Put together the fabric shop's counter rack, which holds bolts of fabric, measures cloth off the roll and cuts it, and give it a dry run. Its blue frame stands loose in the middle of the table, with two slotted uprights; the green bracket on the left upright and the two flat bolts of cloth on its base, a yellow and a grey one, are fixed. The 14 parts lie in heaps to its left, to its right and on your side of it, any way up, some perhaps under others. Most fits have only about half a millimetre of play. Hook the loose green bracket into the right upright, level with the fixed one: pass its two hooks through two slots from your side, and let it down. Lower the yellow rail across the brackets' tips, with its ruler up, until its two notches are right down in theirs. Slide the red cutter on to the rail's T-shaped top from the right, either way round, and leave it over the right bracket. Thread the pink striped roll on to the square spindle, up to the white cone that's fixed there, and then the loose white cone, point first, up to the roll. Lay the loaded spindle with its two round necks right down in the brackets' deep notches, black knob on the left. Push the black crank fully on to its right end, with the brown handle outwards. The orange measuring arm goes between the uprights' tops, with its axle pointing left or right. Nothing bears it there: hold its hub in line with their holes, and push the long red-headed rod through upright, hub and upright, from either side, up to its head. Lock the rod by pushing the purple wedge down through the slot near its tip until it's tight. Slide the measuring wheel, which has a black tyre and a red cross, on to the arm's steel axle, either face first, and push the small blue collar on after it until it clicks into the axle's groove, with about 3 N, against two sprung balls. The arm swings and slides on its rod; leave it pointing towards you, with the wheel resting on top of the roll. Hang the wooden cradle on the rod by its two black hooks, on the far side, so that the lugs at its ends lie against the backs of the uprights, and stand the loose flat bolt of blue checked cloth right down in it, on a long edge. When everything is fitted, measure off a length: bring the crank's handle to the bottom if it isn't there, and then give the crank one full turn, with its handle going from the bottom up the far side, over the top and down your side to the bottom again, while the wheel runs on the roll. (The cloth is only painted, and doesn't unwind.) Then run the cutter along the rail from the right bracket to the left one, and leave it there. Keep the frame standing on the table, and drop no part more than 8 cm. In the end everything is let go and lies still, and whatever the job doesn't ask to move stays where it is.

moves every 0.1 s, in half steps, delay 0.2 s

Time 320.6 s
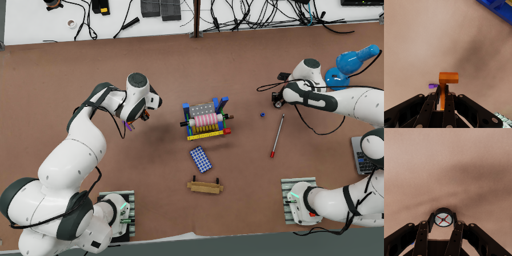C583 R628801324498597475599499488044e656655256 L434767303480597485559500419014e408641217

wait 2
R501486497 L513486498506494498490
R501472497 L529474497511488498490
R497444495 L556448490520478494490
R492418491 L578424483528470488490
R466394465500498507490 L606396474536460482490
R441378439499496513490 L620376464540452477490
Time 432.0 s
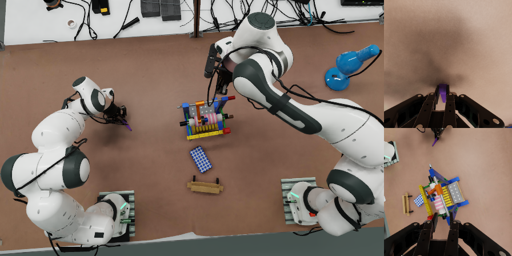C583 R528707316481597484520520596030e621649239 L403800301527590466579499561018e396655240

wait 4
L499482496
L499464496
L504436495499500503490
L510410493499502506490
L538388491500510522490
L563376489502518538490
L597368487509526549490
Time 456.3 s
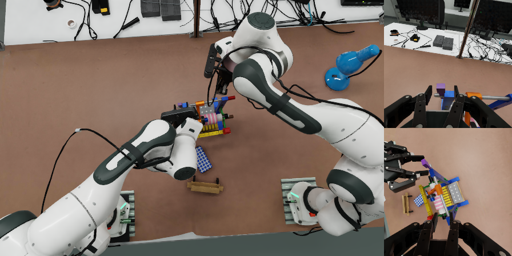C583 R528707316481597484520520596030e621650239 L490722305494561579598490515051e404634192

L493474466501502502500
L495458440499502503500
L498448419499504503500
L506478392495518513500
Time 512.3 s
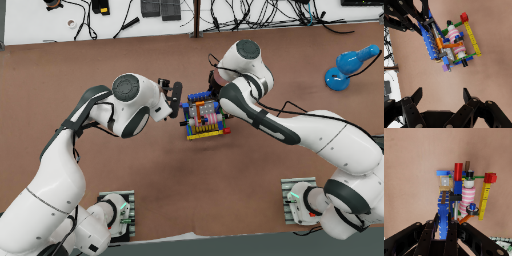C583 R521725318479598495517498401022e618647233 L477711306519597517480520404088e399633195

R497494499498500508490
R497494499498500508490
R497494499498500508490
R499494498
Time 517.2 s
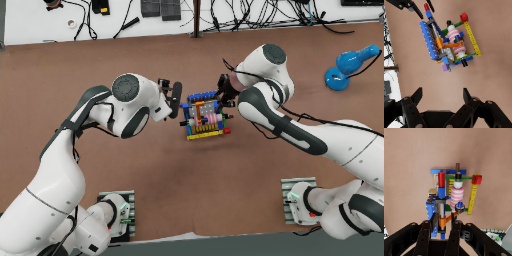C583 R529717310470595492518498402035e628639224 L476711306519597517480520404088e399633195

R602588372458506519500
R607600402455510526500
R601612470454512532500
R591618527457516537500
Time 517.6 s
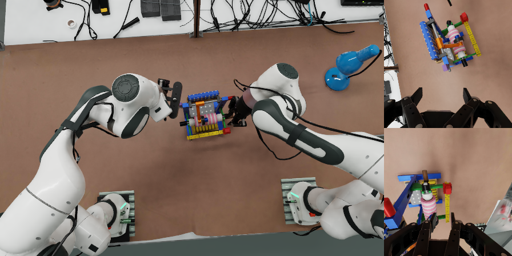C583 R543730286465589471515475404035e638634216 L476711306519597517480520404088e399633195

R568612585463516538500
R543610623468516534500
R517596631476514529500
R498582632481512525500
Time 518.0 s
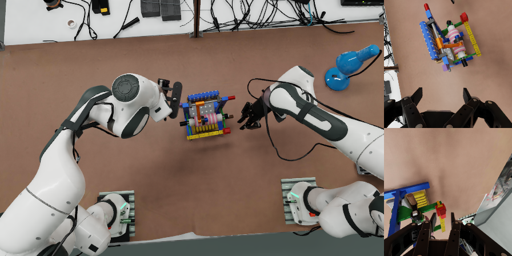C583 R559746286449574456514457411035e639636222 L476711306519597517480520404088e399633195

R477566605488508521500
R465552580492506517500
R458540545496502512500
R453528520500502510500
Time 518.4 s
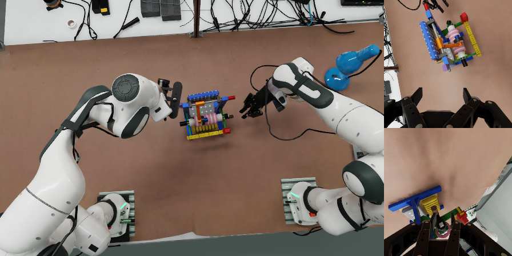C583 R563758300440565453513450414035e633644238 L476711306519597517480520404088e399633195

R462514512501502509500
R471504510503502508500
R480502516502502506500
R482502520503504505500
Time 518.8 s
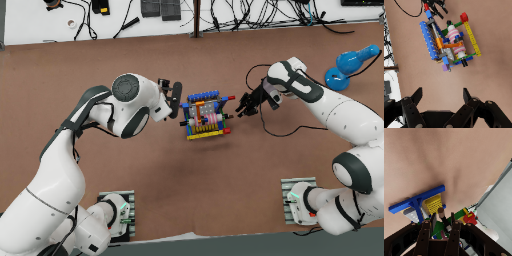C583 R560764303439562451514448416035e629649244 L476711306519597517480520404088e399633195

R484502519503504505500
R484502519503504505500
R487504516503502505500
R489506512
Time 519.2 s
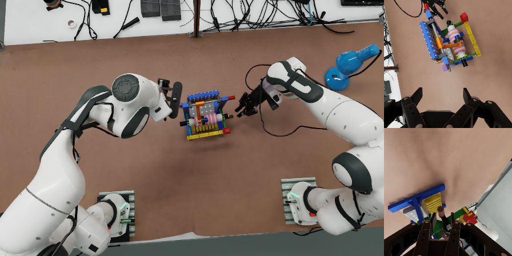C583 R559763303438562452514448416035e629649244 L476711306519597517480520404088e399633195

R494506509
R499506506
hold
hold
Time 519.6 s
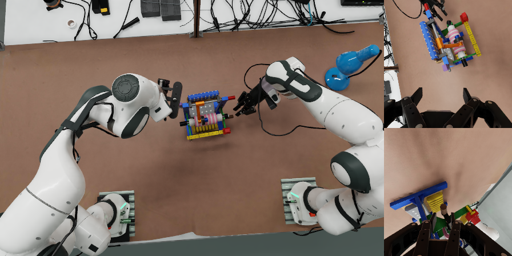C583 R557764305437561453515450415035e629650244 L476711306519597517480520404088e399633195

R503496501
R502496499
R501496497
R499496496
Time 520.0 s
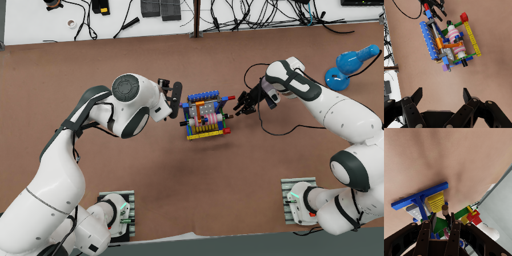C583 R557765305436561453515450415035e629650245 L476711306519597517480520404088e399633195

R499496496
R501496497
R501496497
R502496499
R490506490
R480518482
R471526476
R469536473
R472540473
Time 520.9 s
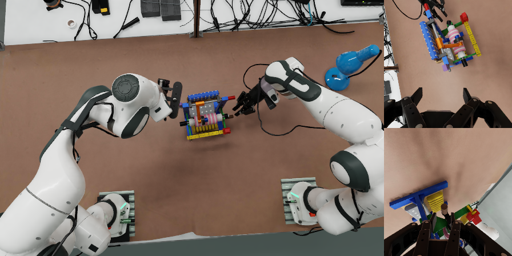C583 R555764304436561453515450415035e629650245 L476711306519597517480520404088e399633195

R477540477
R485534481
R487528485
R493522490
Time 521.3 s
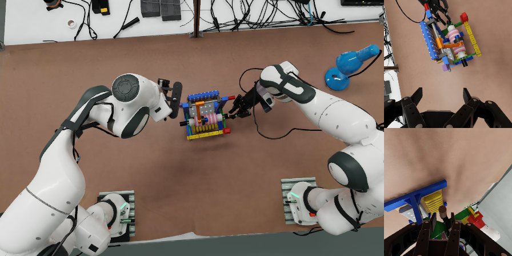C583 R551768301436560452516449415035e627651245 L476711306519597517480520404088e399633195

R497518492
R498516494
R498514494
R498514494
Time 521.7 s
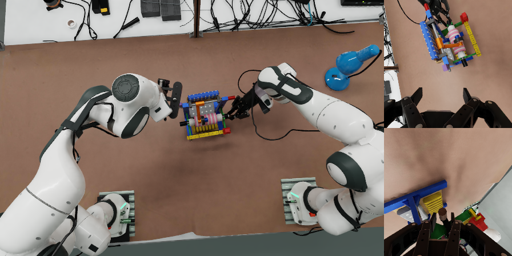C583 R550769300436560452516449415035e626651245 L476711306519597517480520404088e399633195

R500514493
R500514493
R501510494
R502506499
hold
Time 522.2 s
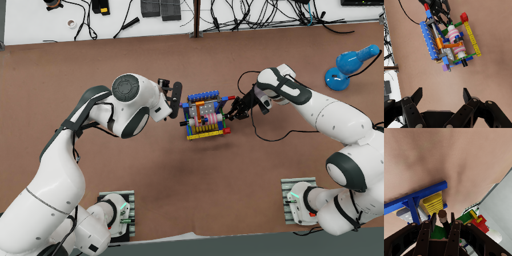C583 R550770300436561453515450415035e626651245 L476711306519597517480520404088e399633195

R502498503
R502498503
hold
hold
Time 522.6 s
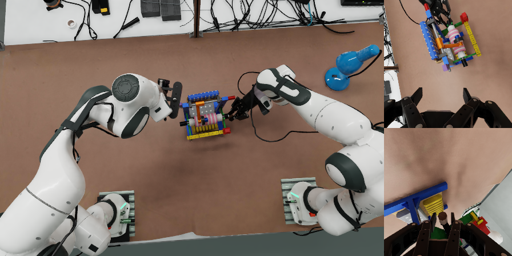C583 R550771300436561453515450415035e626651245 L476711306519597517480520404088e399633195

hold
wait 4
R498496501500500500465
R498498501500500500465
R498498501500500500466
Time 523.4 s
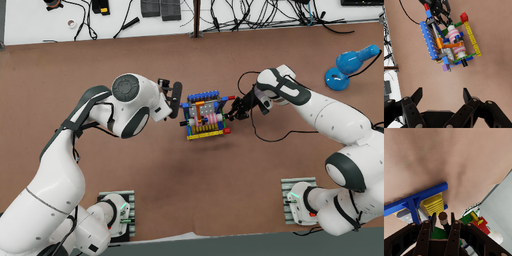C583 R550771300436561453515450415035e626651245 L476711306519597517480520404088e399633195

R498498501500500500481
R498498501500500500482
R498498501500500500482
R500498500498500501482
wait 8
R498500504
R497500507
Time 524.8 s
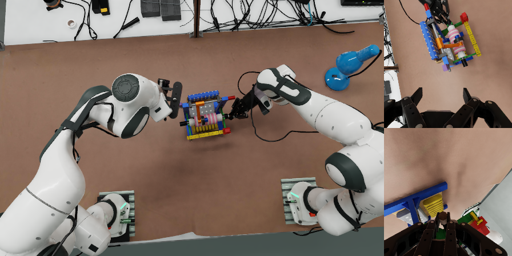C583 R550771300436561453515450415018e626652245 L476711306519597517480520404088e399633195

R496500515
R495498521
R493496529
R494492533
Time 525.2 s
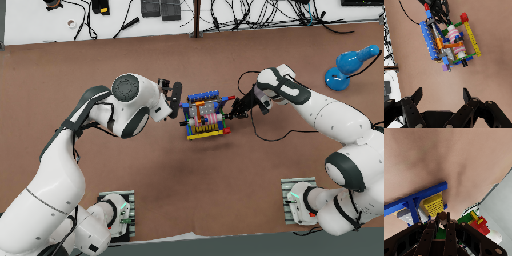C583 R550771300436561453515449415018e625652246 L476711306519597517480520404088e399633195

R492488534
R492484534
R494480531
R495476528
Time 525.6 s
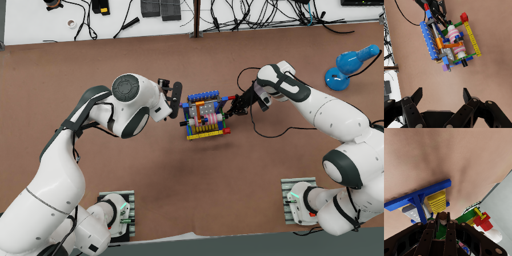C583 R549770304435560453516451415018e625653247 L476711306519597517480520404088e399633195

R495474521498500494490
R497472517497500492490
R498472511497500492490
R498470508499500491490
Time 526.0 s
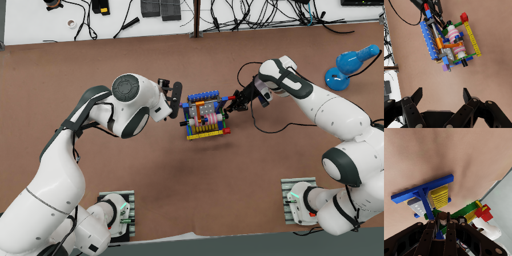C583 R548766308434559454516451414018e625654248 L476711306519597517480520404088e399633195

R498466504499500491490
R500462500499500491490
R501458494499502491490
R503456491499502491490
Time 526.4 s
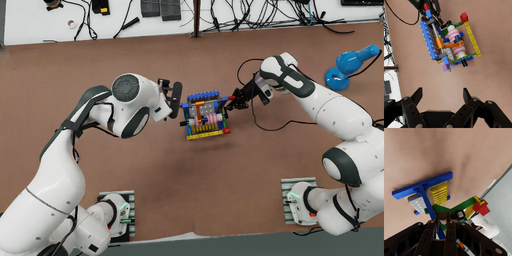C583 R548762310434558453517450415018e626654248 L476711306519597517480520404088e399633195

R503456483500502490490
R504458478500502490490
R505462472502502492490
R506464467502502492490
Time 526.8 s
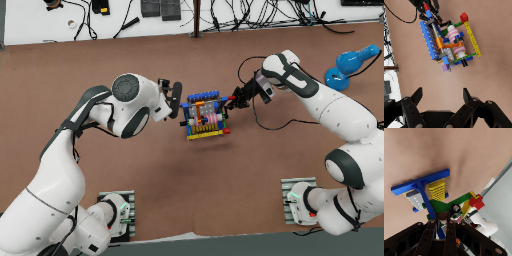C583 R548758310434558452517450415018e627652247 L476711306519597517480520404088e399633195

R507468461502502492490
R508470456502502492490
R509476450500502490490
R510480447502502489490
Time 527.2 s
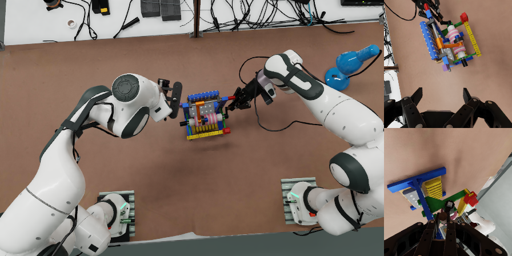C583 R548753307434558452517449415018e628649244 L476711306519597517480520404088e399633195

R510488444502502489490
R510494444503502491490
R511502442503500491490
R510508440503500491490
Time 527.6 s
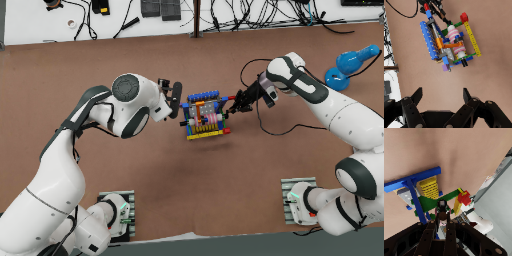C583 R549751304434558452517449416018e630647241 L476711306519597517480520404088e399633195

R510516440503500491490
R509522443503500491490
R508530444504500492490
R508536448504500492490
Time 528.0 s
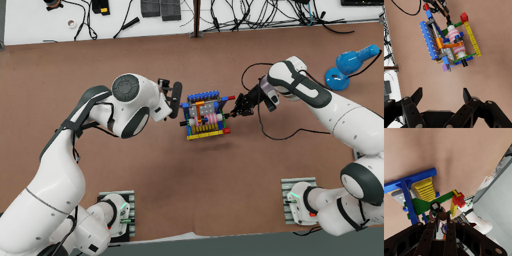C583 R550750298434558452516448416018e631644237 L476711306519597517480520404088e399633195

R507542454507500493490
R506546459507500493490
R505550468508500494490
R502552474508502494490
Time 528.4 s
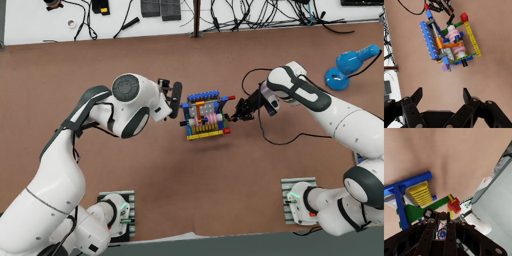C583 R551753293435558450516447417018e632643235 L476711306519597517480520404088e399633195

R500552483509502496490
R498552489508502497490
R498554497507502495490
R497556502505500497490
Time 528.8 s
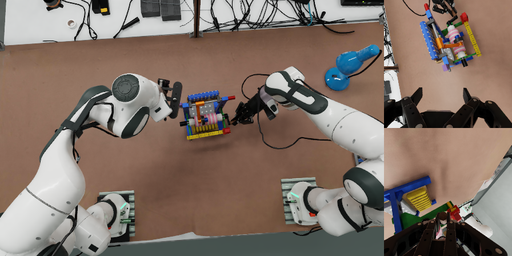C583 R552757290436559451516447416018e631643235 L476711306519597517480520404088e399633195

R496556508505500497490
R493554515505500497490
R493550522507500495490
R492548527505500497490
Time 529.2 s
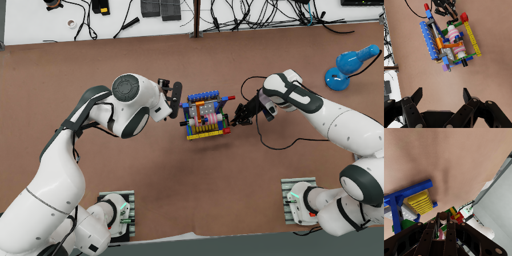C583 R552763290436559451515447416018e630644237 L476711306519597517480521404088e399633195

R491542533506500498490
R489538537506500498490
R489532541
R490528546
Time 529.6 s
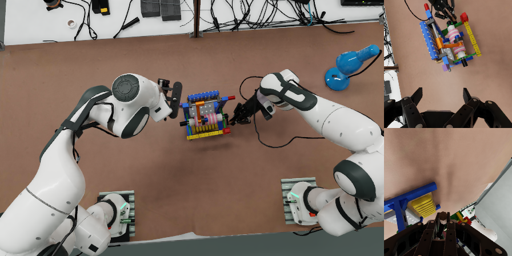C583 R551767292436559451515448416018e628647240 L476711306519597517480521404088e399633195

R489520544
R489512541
R492508534
R494504526
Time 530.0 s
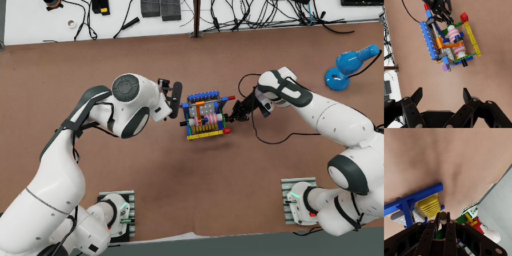C583 R551770296436560452515448416018e626650244 L476711306519597517480521404088e399633195

R494502516
R497502509
R498502504
hold
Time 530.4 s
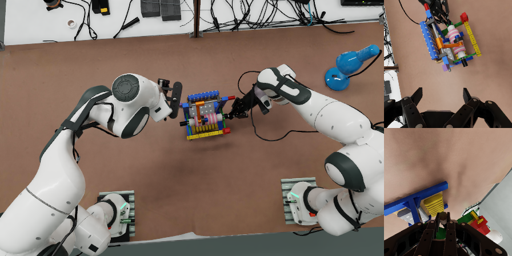C583 R550771300436561453515450415018e625652245 L476711306519597517480521404088e399633195

hold
hold
hold
hold
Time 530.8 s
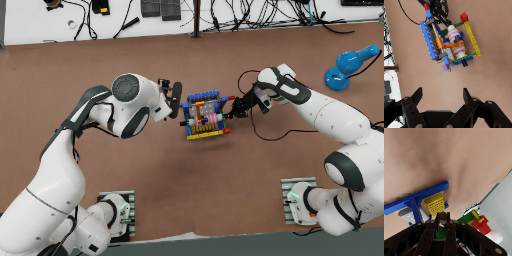C583 R550771301436561453515450415018e625652246 L476711306519597517480521404088e399633195

hold
R499502498499500498519
R499502498499500498519
R499502498499500498519
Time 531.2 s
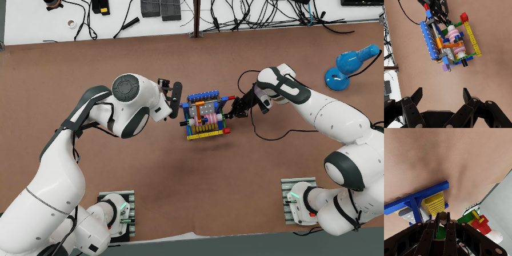C583 R550771301436561453515450415018e625652246 L476711306519597517480521404088e399633195

R502502499501500497512
R508504502
R512506504
R512506504
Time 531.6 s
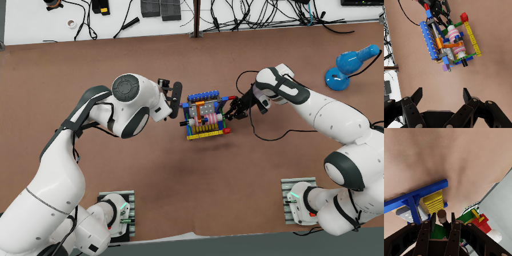C583 R548770300436560452516450415037e625652246 L476711306519597517480521404088e399633195

R512504504
R508504502
R504502499
hold
